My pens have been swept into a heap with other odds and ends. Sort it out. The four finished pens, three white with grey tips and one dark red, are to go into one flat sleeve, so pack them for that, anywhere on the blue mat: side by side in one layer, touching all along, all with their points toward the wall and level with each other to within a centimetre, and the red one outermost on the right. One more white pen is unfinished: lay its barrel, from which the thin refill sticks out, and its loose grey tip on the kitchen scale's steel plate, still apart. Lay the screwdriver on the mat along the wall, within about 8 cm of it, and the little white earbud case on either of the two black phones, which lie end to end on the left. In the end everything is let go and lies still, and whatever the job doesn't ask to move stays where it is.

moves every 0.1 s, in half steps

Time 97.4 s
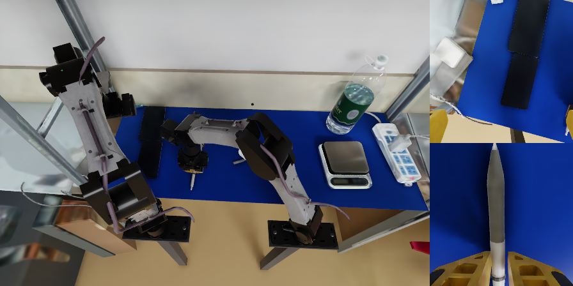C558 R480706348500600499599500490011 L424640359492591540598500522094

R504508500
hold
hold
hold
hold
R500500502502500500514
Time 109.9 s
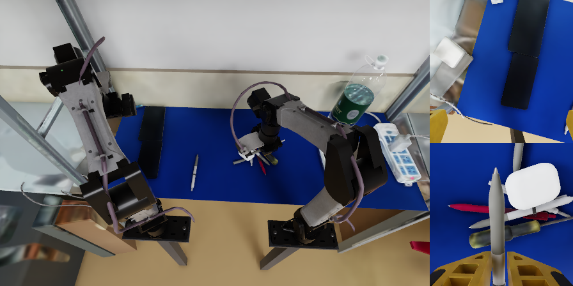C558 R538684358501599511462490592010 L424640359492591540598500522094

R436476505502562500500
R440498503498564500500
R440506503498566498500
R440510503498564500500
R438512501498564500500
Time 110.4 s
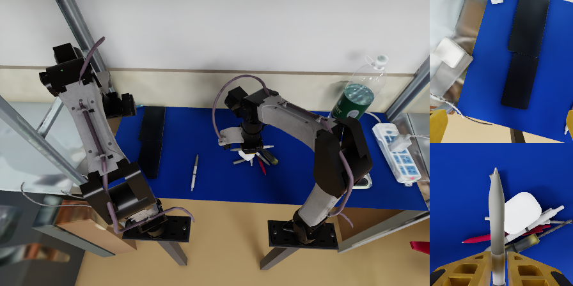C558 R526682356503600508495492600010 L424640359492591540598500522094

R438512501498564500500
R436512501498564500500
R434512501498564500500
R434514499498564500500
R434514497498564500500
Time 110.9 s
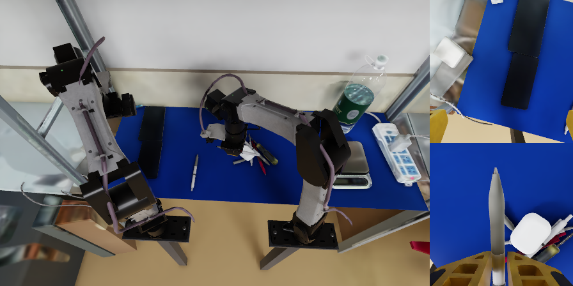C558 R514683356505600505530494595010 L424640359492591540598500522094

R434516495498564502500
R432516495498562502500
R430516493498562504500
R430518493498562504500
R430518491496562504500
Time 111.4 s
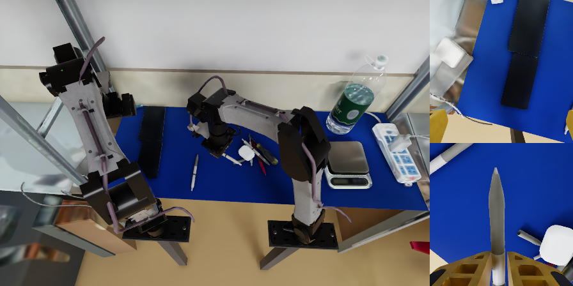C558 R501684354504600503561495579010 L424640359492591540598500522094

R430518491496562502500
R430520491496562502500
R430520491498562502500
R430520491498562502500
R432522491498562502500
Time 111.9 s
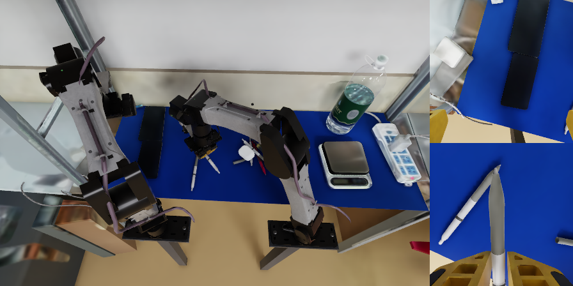C558 R489685353502600502584497554010 L424640359492591540598500522094

R432526491498562502500
R433534489498562502500
R435540489498560502500
R450558490498554500500
R462568494498548500500
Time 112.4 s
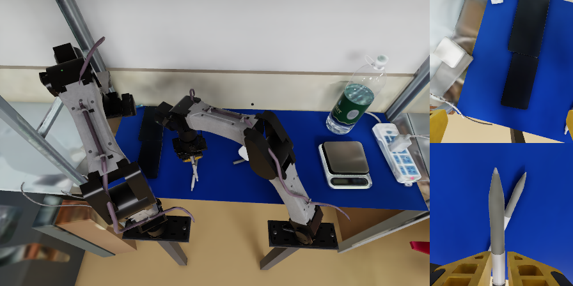C558 R478690352499600501597500523010 L424640359492591540598500522094

R470570497498540498500
R484562493496530494500
R493564488496528492500
R496560490496528494500
R502558490496526494500
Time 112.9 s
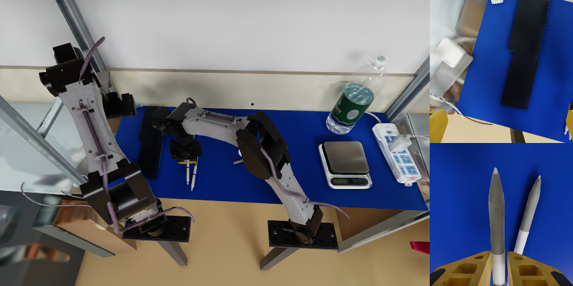C558 R474696352497600502600503505010 L424640359492591540598500522094

R504556490496524492500
R504550490496518492500
R502548490496516492500
R502550490496514492500
R502552490496514492500
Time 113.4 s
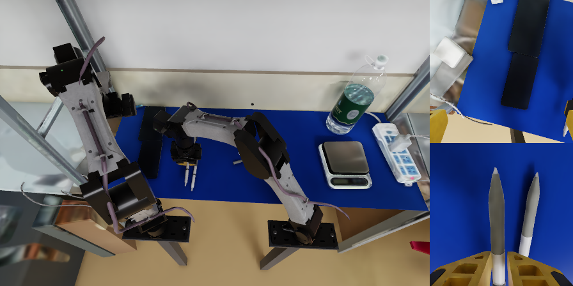C558 R474700352498600501600502495010 L424640359492591540598500522094

R504552490496512492500
R504546490496508492500
R504540490496506492500
R502538492498504494500
R502536492498502494500
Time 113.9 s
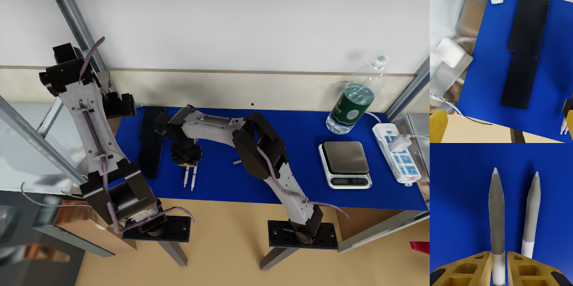C558 R474702352498600501600502491010 L424640359492591540598500522094

R504536490498502492500
R504534490498502492500
R504530492498502494500
R504518496
R502506500
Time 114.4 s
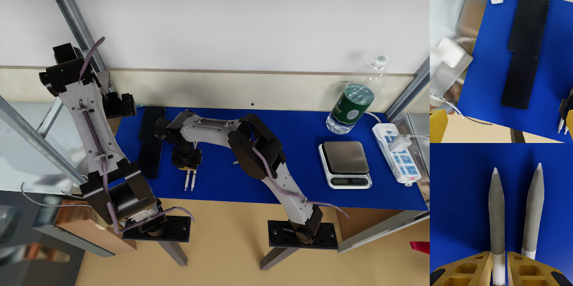C558 R475706350501600499600499490010 L424640359492591540598500522094

hold
hold
hold
hold
R500500502500500500514
R500500502500500500505
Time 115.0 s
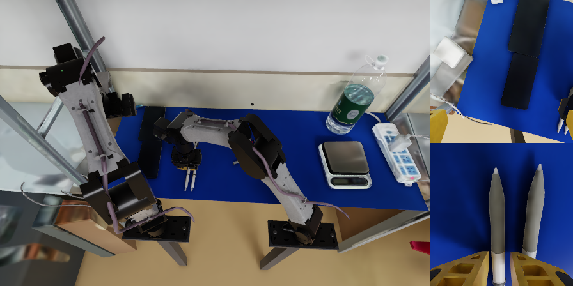C558 R475706351500600500599499490017 L424640359492591540598500522094

hold
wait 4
R494476504504500506500
R490450506506500510500
R486422509511500518500
R481394513515500523500
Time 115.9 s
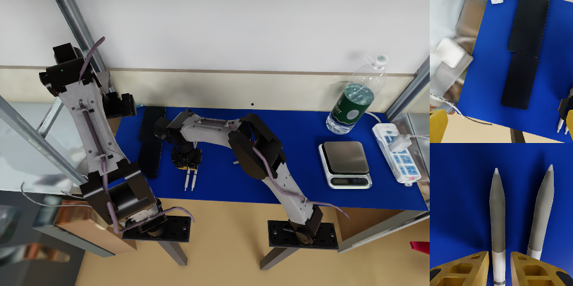C558 R474704351499600501599501490015 L424640359492591540598500522094

R482398511515500523500
R494390508513500517500
R510390506508500510500
R512390505508500510500
R525390513513502513500
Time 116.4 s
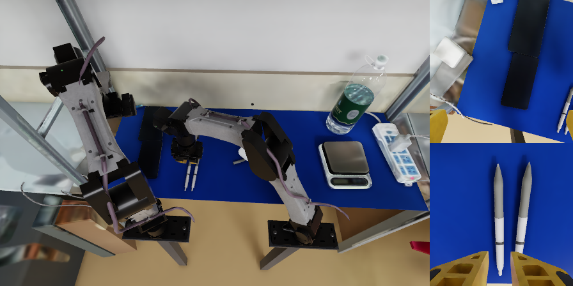C558 R476691351496600503599504490015 L424640359492591540598500522094

R545392512515502513500
R567402511514504509500
R556430510512502505500
R562446507510500502500 L514506501500506500486
R574454501510500500500 L530512503498510498486
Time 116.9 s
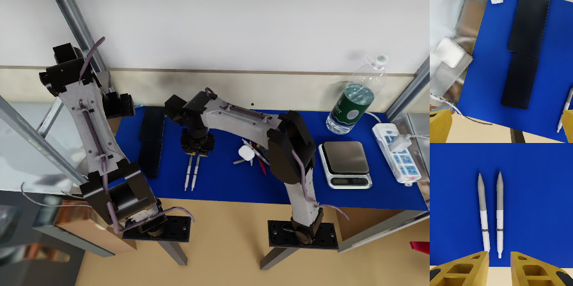C558 R486680351494599509599507488015 L425640359492592539598499521084

R590450502510502500500 L542516502498512498494
R566448505512500503500 L536512500500510498500
R564448505512500503500 L546514500500512498500
R574454503512500501500 L560520501498516496500
R588452504512502501500 L576528503496522496500
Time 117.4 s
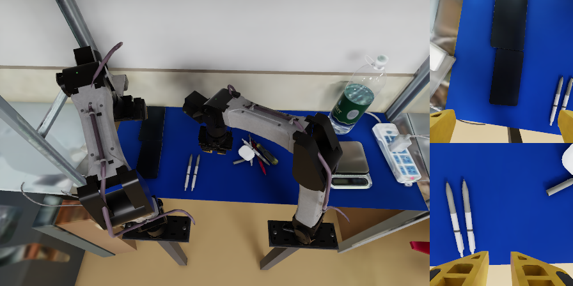C558 R500675351496599513599506485015 L435644360498592538599498510081

R566454505512500501500 L552520502498514498500
R566454501512498501500 L554520500498514498500
R574460499510498500500 L562522501498516496500
R592458498510502500500 L578528501496520496500
R568460501510500500500 L554522500498512496500
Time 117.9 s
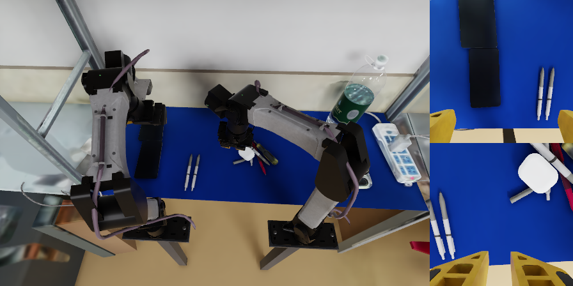C558 R514670352498598518598506482015 L448649361506593535600495495081

R568460499510498500500 L554522500496512498500
R574464497510498498500 L562524499496516496500
R592460496510500498500 L578528501496520496500
R566464497510498500500 L554524500496512498500
R566464497510498500500 L554526500494512498500
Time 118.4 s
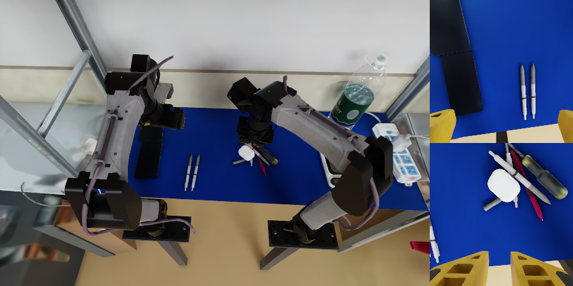C558 R527664353499598522598505480015 L461652361512594533598493483081

R574468493508498498500 L562530501494516498500
R590464492510500498500 L576538503492520496500
R564468493510496498500 L554532500492514498500
R564468493510496498500 L554532500490514498500
R574472493508496496500 L564532501492516498500
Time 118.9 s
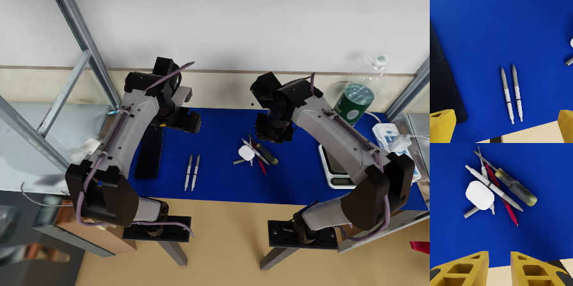C558 R541660353502597525597504477015 L473656362518594529595491471081

R590466492510498496500 L578540503490520498500
R562470489510496498500 L554532498490514500500
R560472489508494498500 L554534498490514500500
R569474487506496496500 L564532499492518498500
R584470488508498496500 L580538500492522498500
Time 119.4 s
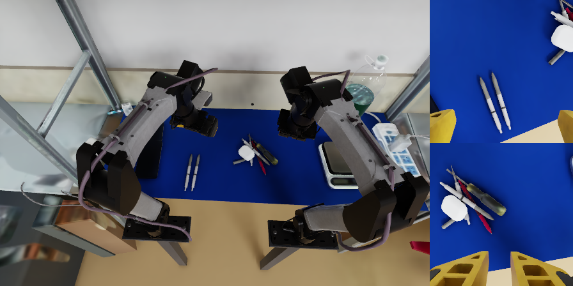C558 R557656353506595529596502472015 L486662363521595522590490458081

R556472488508492500500 L558530497492516498500
R552470488508490500500 L560526497492516496500
R559468487508492500500 L570524501492518496500
R574462489510494498500 L588528502492522496500
R548462492512492499500 L568514505496516494500
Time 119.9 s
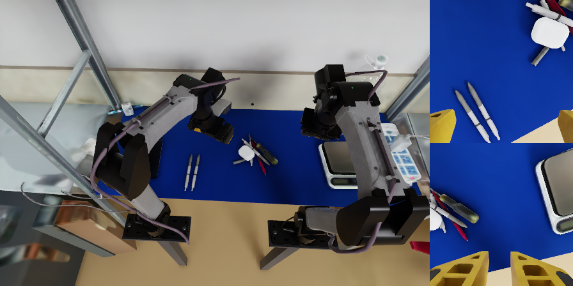C558 R572653352510595530595499469015 L499670362522597513585488448081

R546456496514490499500 L568506507498516492500
R554452496514492499500 L577506511498520492500
R570448497516494497500 L595514510496524492500
R544458496514490499500 L570512505496518494500
R544460498514488499500 L564520503498520494500
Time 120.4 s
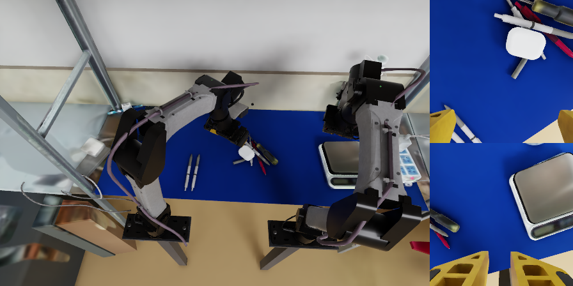C558 R586649351513593533594499467015 L510675363524597507579485440081

R552458502514490499500 L564526507500524494500
R564454503514492497500 L572538507498528494500
R542462504512490497500 L558530501498524496500
R514472503510488500500 L548530504500522494500
R496476504510488500500 L542526508502522492500
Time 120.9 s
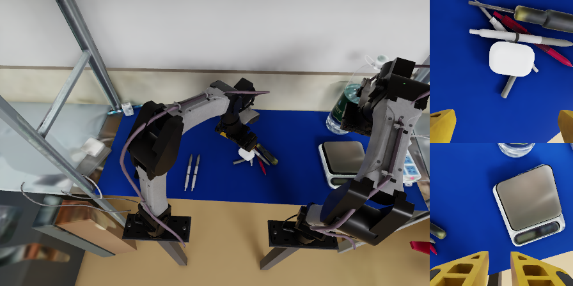C558 R596645351514592536594499467015 L519683364525597503571484432081

R494478502510492500500 L538530506502522494500
R494478502508494500500 L532532501500522496500
R494478502508494502500 L526520499500516496500
R496478502508496502500 L522520497498514498500
R496482500508496502500 L522520495498512498500
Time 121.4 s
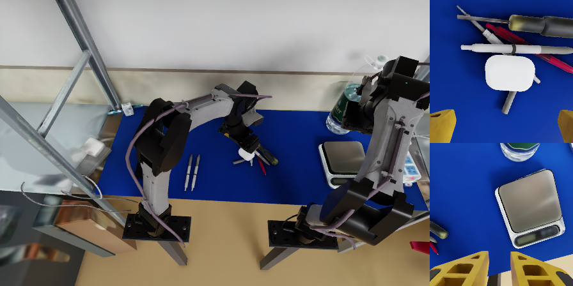C558 R596644352513592538595499469015 L522687365526597501566483426081

R496490498 L524522497498512498500
R496492498 L524520497498512498500
R496492498 L522520497498510498500
R498494498 L522520497500510496500
R500496498 L522514497500510496500
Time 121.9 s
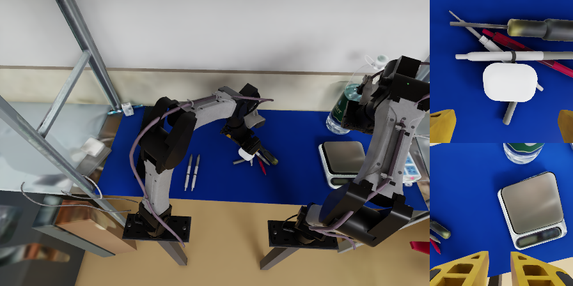C558 R595643352512591540595501470015 L524690366526596501563484424081

L516512493498508498500
L514514489496508498500
L514512491496508498500
L512510491496508498500
L512510491498506498500
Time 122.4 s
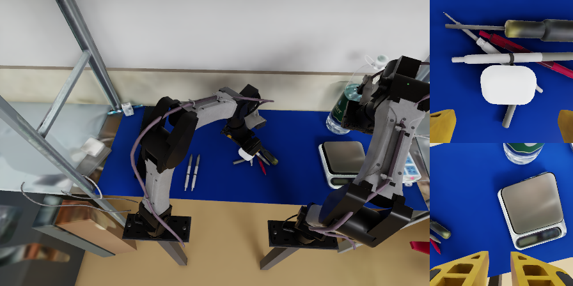C558 R595642352512591540595501470015 L524691366527596500562483423081

L512506493
L508502496
L502502496
hold
hold
L500520500496500504500
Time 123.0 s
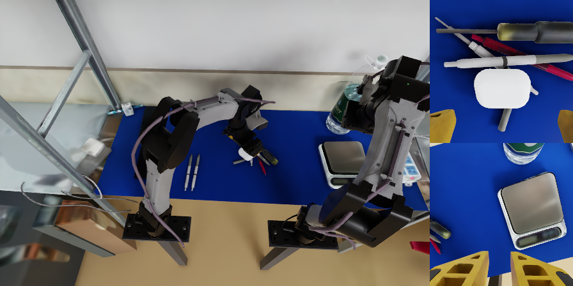C558 R595642352512591540595501470015 L526692365528596499560482422081

L500536502492498506500
L504546502492498504500
L510542504
L512528503
L506528496
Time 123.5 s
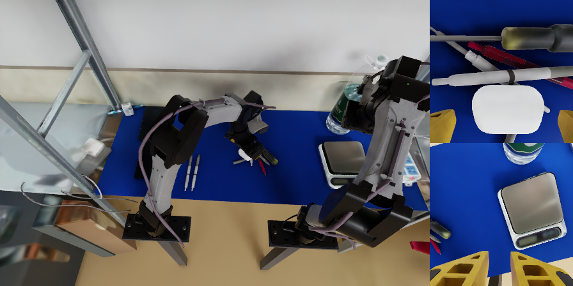C558 R595642352512591540595501470015 L528700366527596497560481422081

L502528490
L498530490496498504500
L496522492496496504500
L494514492496496504500
L494508494498496502495
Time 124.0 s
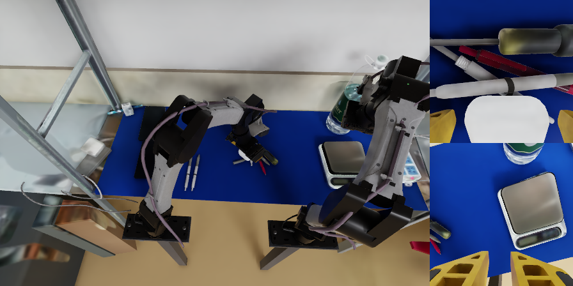C558 R595642352512591540595501470015 L529703366526596497560481422080

L494506494498496502495
L494506494498496502492
L494506494498496502492
L496504496498496502492
L498502498500498502492
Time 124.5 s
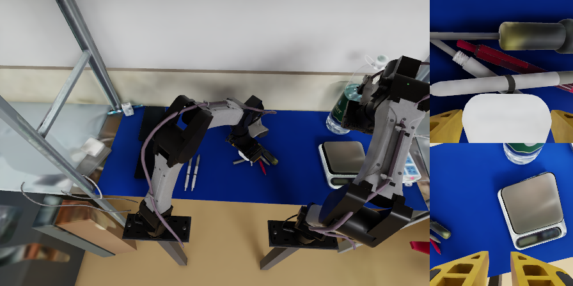C558 R595642352512591540595501470015 L528704365526597496561481423066

L498500500500498502492
L498500500500500500492
L498500502500500500492
L498500500500500500495
L498500500500500500495
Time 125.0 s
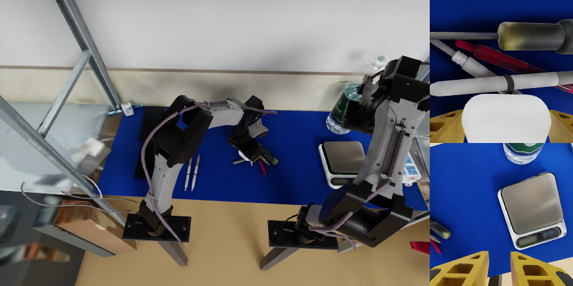C558 R595642352512591540595501470015 L528704365526597496561481423061

L500478506506500496506
L504454510510500492500
L509428512515500487500
L511402516521500481500
L511412516519500483500
L507438512514500489500
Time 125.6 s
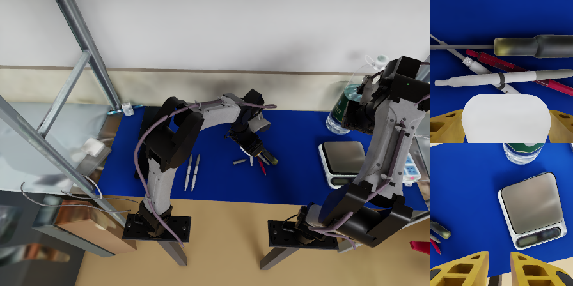C558 R595642352512591540595501470015 L529695366531595502560482422061

L502468508508500494500
L502476506506500496500
L502476506506500496500
L502476506506500496500
L502476506506500496500
L502480506
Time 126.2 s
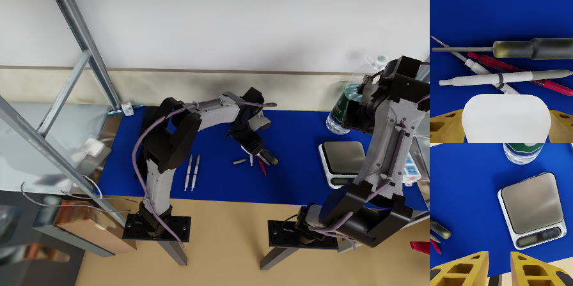C558 R595642352512591540595501470015 L530693366533594504560482422061

L500486504
L500494504
hold
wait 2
L482482501500504502500
L466466500498510506500
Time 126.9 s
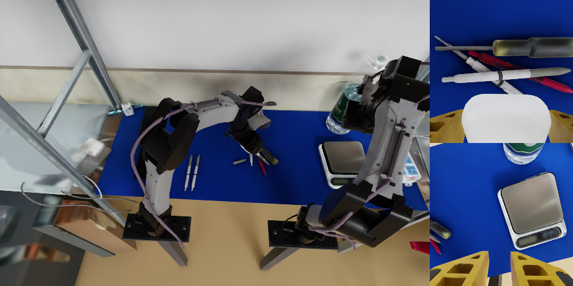C558 R595642352512591540595501470015 L528691365531595503559483421061

L444458498500514506500
L436454511504518504500
L430456509506522504500
L454472506504520502500
L452488502504520502500
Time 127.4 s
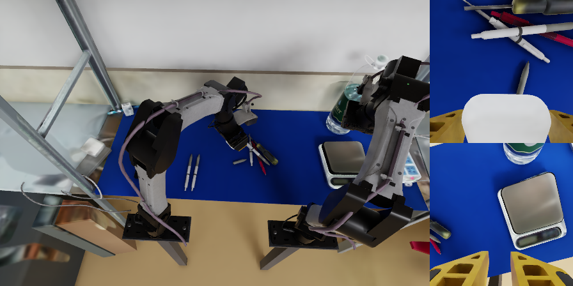C558 R595642352512591540595501470015 L515684366527596501554486417061

L438500497500520506500
L415508490498520508500
L433510489498516508500
L433514487498518508500
L427514485496520510500
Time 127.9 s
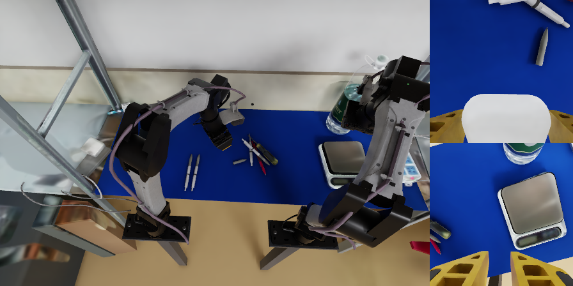C558 R595642352512591540595501470015 L501683366524597500547489412061

L413516484496522510500
L433514489498518508500
L433514487498520508500
L425514485496520510500
L411514482497522512500
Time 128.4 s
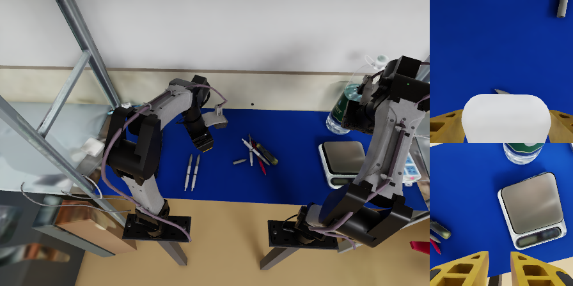C558 R595642352512591540595501470015 L486684366519598499540491409061

L433514487498518510500
L435514485498520508500
L427514483496522510500
L411516482496522510500
L433514485496520508500
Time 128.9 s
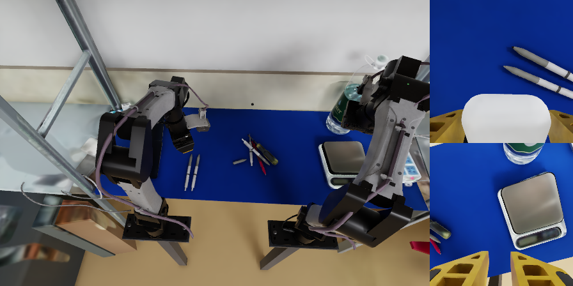C558 R595642352512591540595501470015 L470685365513599500533495406061

L435514483496522508500
L429516481496522508500
L415516480494522510500
L435514481494520508500
L435516483494522508500
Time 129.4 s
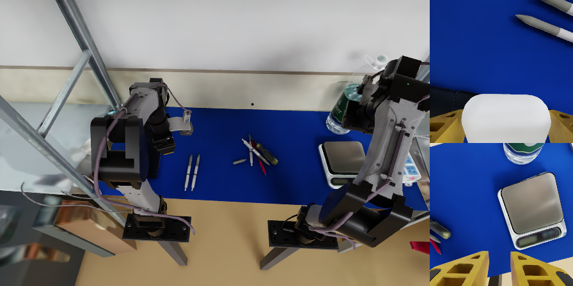C558 R595642352512591540595501470015 L456686365507600500525498403061

L429516481496522508500
L415518480496522510500
L439514483496520508500
L447532486496524506500
L454544490498524504500
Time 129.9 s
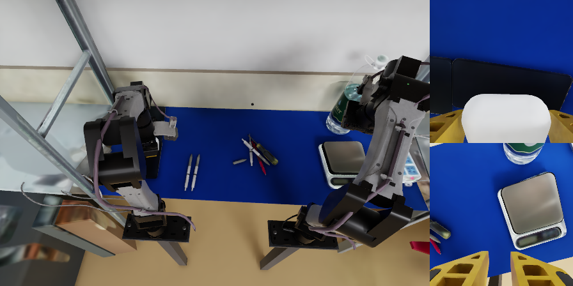C558 R595642352512591540595501470015 L442688363502600501515501401061

L453552484494522504500
L463550482492520502500
L477540485490516500500
L491544484490516498500
L499548488490514498500
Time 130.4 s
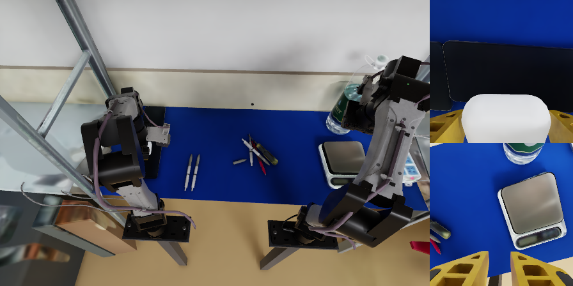C558 R595642352512591540595501470015 L436693363499600504506504400061

L503550484488512497500
L503546484488512497500
L503538484488508497500
L503536484488506497500
L503540486490506496500
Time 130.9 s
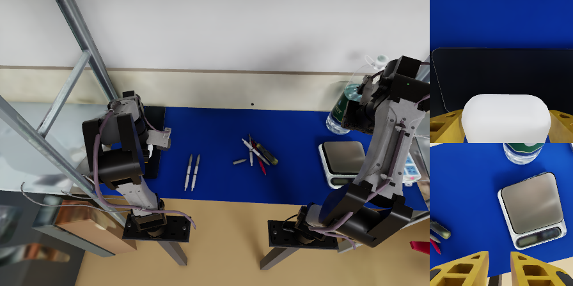C558 R595642352512591540595501470015 L436696363499600504500504400061

L503542486490506496500
L503542484488506497500
L503536484488504497500
L503530484488502497500
L503526484490502496500
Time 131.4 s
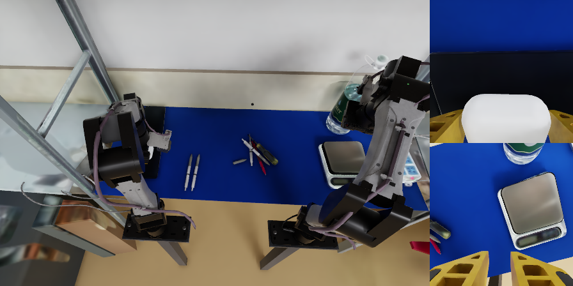C558 R595642352512591540595501470015 L436699363499600503498503400061

L503526484490502496500
L503526484490502496500
L503524486490500496500
L501520488492500496500
L502512492
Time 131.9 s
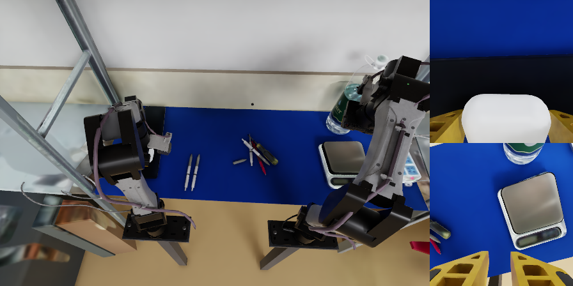C558 R595642352512591540595501470015 L436702362500600499497499400061

L502506496
hold
hold
hold
L502500502500500500516
L502500502500500500516
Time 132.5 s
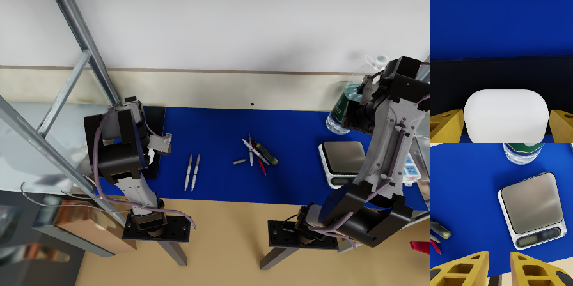C558 R595642352512591540595501470015 L436702361500600499497499400071

L502500502500500500509
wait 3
L498484506506498502500
L497470512514498503500
L497452516520498505500
L495436520526500507500
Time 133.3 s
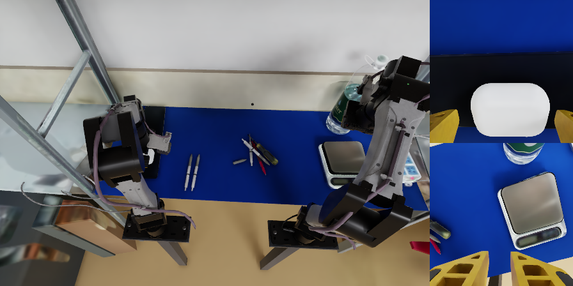C558 R595642352512591540595501470015 L435699362499600503497503400075

R482510501496506500515 L495420514520492503500
R464520502494512500515 L494410506512484499500
R460526502492514502507 L495408512510480498500
R450536498490522504500 L489412523514474497500
R440544501488528505500 L489422519512468495500
